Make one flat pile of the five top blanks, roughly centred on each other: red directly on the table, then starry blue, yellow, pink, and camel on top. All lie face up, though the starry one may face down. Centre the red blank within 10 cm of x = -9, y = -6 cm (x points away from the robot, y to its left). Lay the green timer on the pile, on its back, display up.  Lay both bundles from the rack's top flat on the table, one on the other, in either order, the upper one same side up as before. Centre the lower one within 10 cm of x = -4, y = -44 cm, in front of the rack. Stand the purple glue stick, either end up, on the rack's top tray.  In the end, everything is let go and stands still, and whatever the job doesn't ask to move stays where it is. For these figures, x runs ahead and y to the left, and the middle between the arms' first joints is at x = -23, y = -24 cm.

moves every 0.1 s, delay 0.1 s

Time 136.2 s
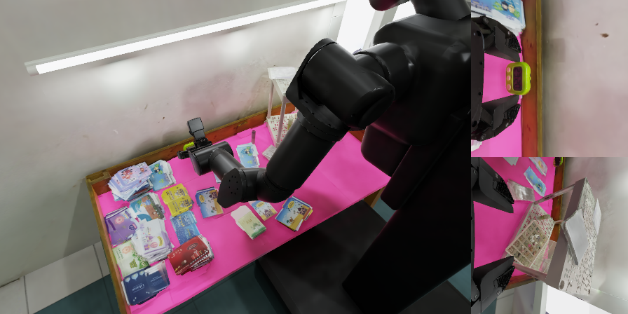C547 R606679466448558563578502563083e686608362 L453718465463561570589500546066e515636355

hold
R501498499504498497500 L509488495499499499490
R502496499509496495500 L516477489498499498490
R502497496509496495500e524489515 L517473486
R502498495509496494494e527488519 L521486481496497495490
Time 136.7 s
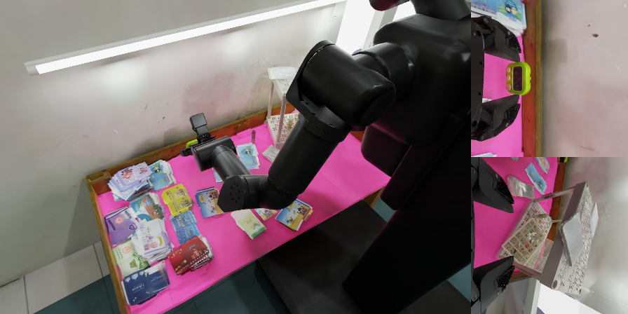C547 R607677467449554567575491565083e690606364 L459710462464563569588499547066e517637349

R501497494510495493494 L527497478492495491490
R501498494508496495495 L525499482493496491490
R501498495508496495493 L525498483494495492490
R503497496510496494495e513493511 L527500480492494491490
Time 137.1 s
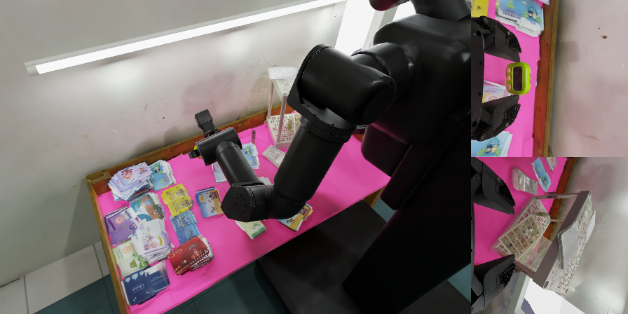C547 R608675466449548571569474567076e696603368 L469710454467574558584495554066e520638344

R502498496508496495500e512494511 L527501483493496491490
R501498495508495494495 L525499483493495491490
R502496496510496494500 L527499480492494490490
R502498496509496495500 L526499484494496491490e509502502
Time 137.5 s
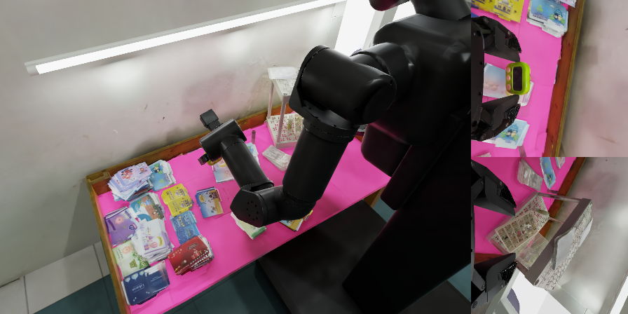C547 R609672465448541575562458566071e700601371 L481710445475585546579490561066e526640345

R502498496509496494495 L524499483494495491490e507502501
R503497496510496494500 L527501479492495491490
R502497495508496495500 L526500483493495491490
R503498496508496494495 L526500483493495491490
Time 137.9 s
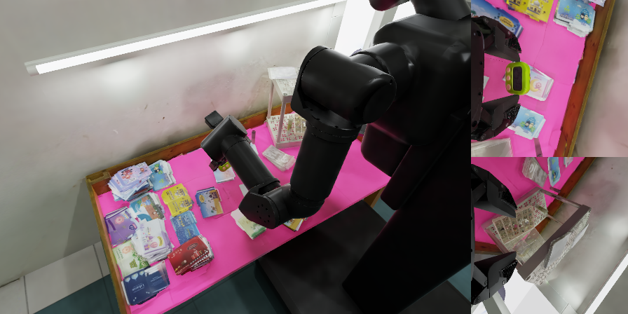C547 R609671464447535577556446563068e701600373 L490710438482591536574488567066e531641347

R503496497510496494500 L527499482493494490490e515502509
R502498496509496495500 L525498485494495491490e510501506
R502498496509496494495 L525501482493496491490
R503497496510496493500 L530501481492495490490
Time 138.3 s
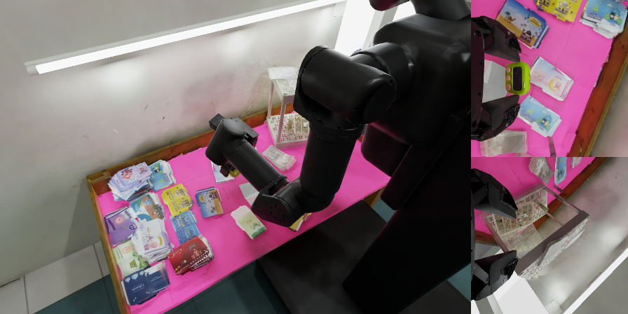C547 R610668464445528579546431556063e703598375 L502710429493597523566488574066e538642351

R503498497508497494500 L527500485493495490490
R503498497508496495495 L527502482493495490490
R503496497510495494500 L530502480492494490490e490499476
R503498497509496494500 L529502481493496491490e470495461
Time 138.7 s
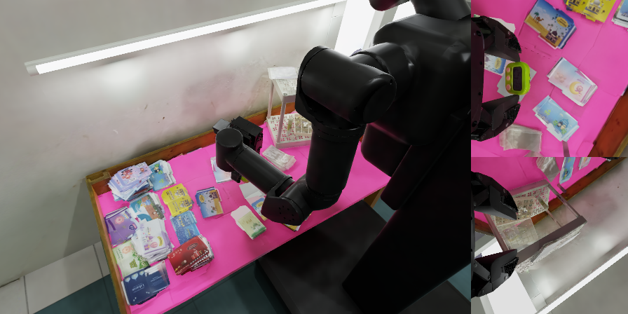C547 R611666463442521579536420548058e704598376 L513709423505599513557486581066e538642348

R503498497509497494495 L528503477491497491490
R503497497510496494500 L530502475490497491490
R503497497509496495500 L527503477491498492490
R503497498509496494495 L527502477492497492490
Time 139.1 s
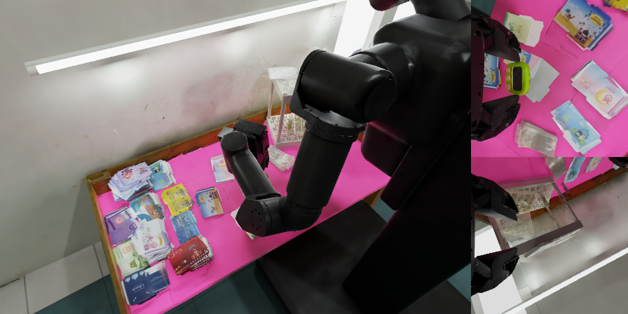C547 R612664462439514578527411537054e705597377 L524710415518598502550489586066e525638335

R504497498510496493500 L530501477491496490490
R504497498509497494500 L527501478492497491490e480489487
R504497498509497494495 L526501478492497492490
R503496498510496494500 L529501477491496491490
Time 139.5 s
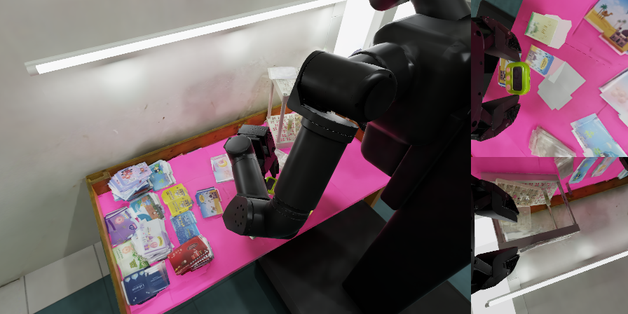C547 R612662461437509577518405527050e706597379 L534710408529596494544492590066e518635330

R503497498509496494500 L527501479492496491490e490493492
R504497498510496494495 L525503479492496491490e491494493
R504496498511496493495 L527506477491495491490
R504498499509497494500 L524507480492496492490
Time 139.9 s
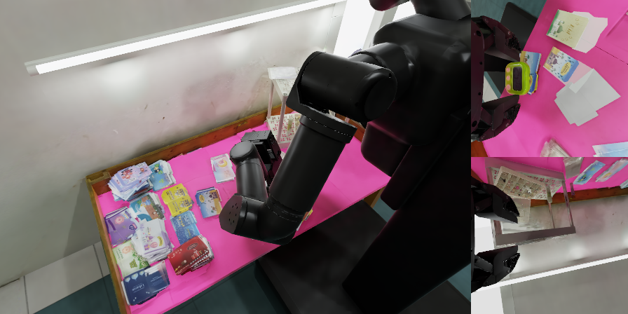C547 R613660460432503573506401510045e707596380 L546711399544589485535498594066e515632327

R499496503506498496500 L518517486496498496490e493496499
R494495507506498496500 L515528489e489496502
R491492510507497496500 L512532485
R495495507504498498500 L507519490
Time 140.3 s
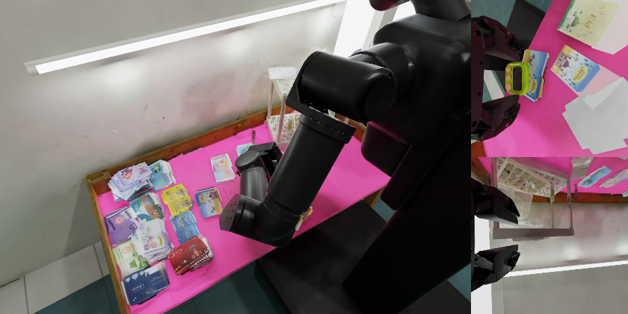C547 R612659461430501571501400503043e707597381 L552719395547587484533500594066e515632327

R488494513 L503508496
R479492521 L500505500e488496505
R475488525 L500506499e486495506
R485492515 L498506497
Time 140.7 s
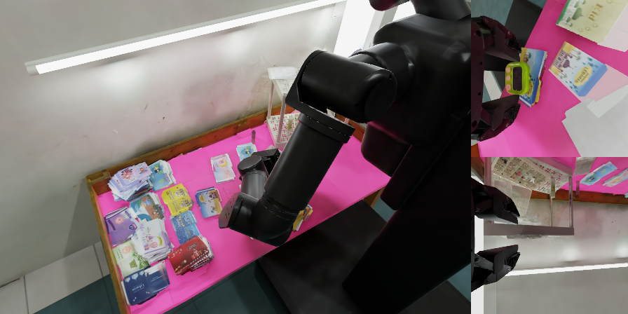C547 R606657467429501570499400501043e706600383 L554723393547587484533500594066e514632328

R495495505 L500505498
L499503499
L500501499e495498502
L500500499500500500518e495498502
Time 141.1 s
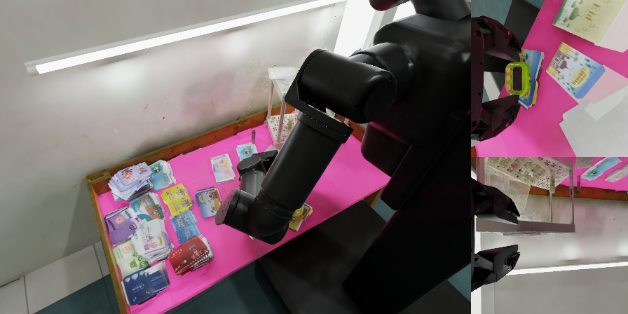C547 R604655470429500570500400500043e705603385 L553724393547587483534500594066e512631329

L500500499500501500518
L500500499500501500515
L499501499500500500508
hold
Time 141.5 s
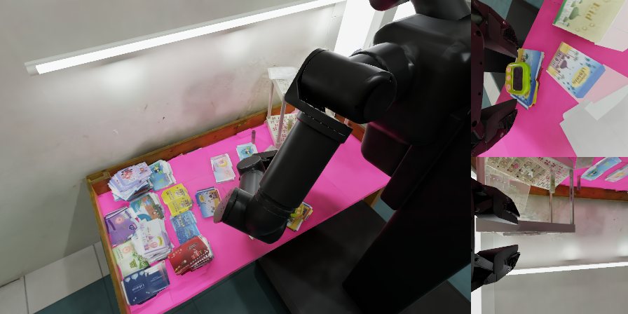C547 R604655470429500570500400500043e705603385 L553724393547587483534500594082e511631329

hold
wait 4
L495490502
L489479504
L485472507
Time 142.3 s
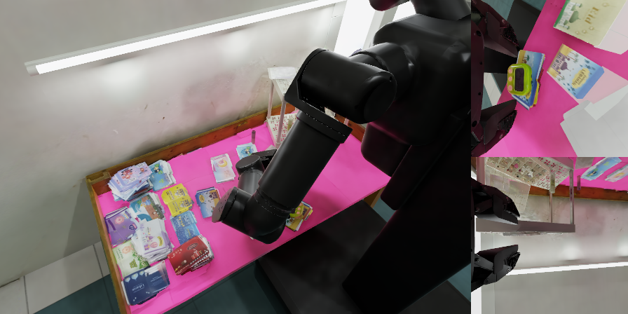C547 R604655470429500570500400500043e705603385 L552722393547586483534500594083e509630329

L485470506
L486468506e475483499
L487470506e472481501
L488475504
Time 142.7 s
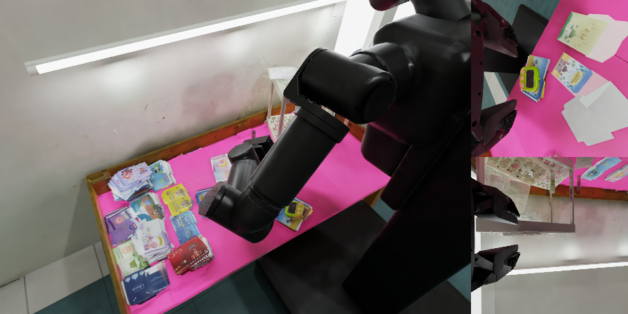C547 R604655470429500570500400500043e705603385 L546709395547586483533500594083e503625327

L495486502
L495489502
L494486502e482486505
L493486504e479483506
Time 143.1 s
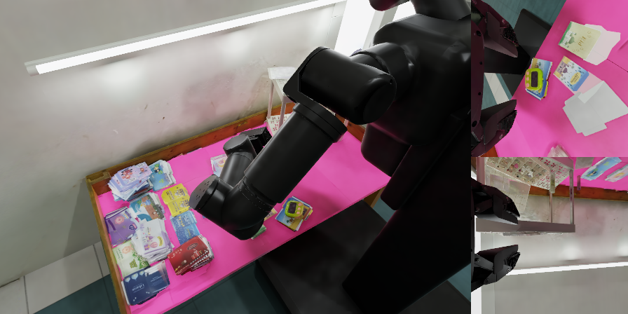C547 R604655470429500570500400500043e705603385 L543702397548586483533500594083e497620328

L494489502
L498491501
L498493501
L497493502e488490505
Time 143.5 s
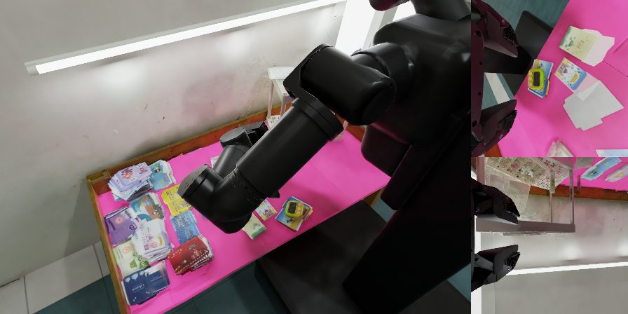C547 R604655470429500570500400500043e705603385 L542699397547587483534500594083e492616329

L497493502e486488506
L496493501
L499494501
L500497500
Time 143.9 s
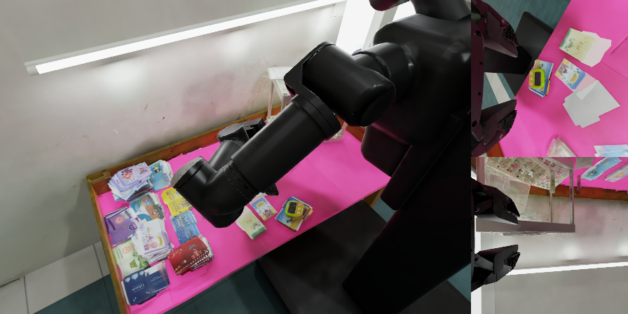C547 R604655470429500570500400500043e705603385 L540696398547587483534500594083e489613330

hold
hold
hold
R491501508500500500488
R483501516500501500488
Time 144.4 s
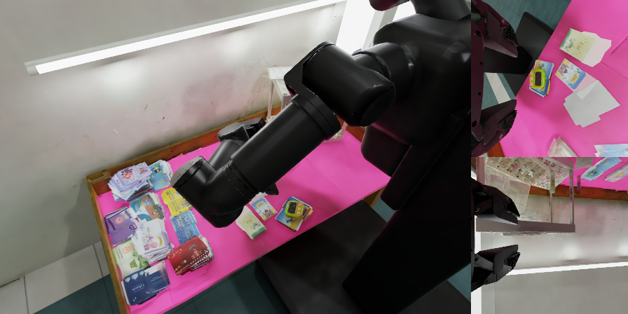C547 R602656471429501570499400501041e704604385 L540696398547587483534500594083e489613330

R488499513501500501490
R490500511
R488501511
R488499511
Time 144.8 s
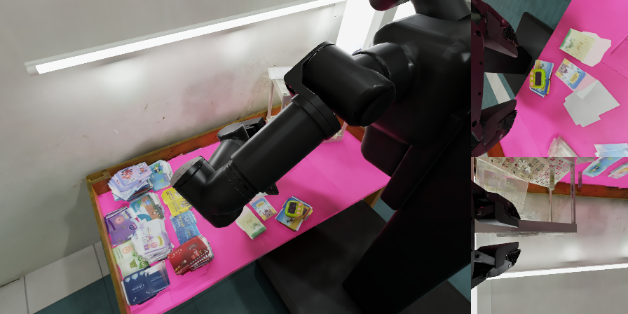C547 R598656476429500571500400500031e702609387 L540695398547587483534500594083e489613330

R492500507
R495501505
R498501502500500500470
R499500501500500500470
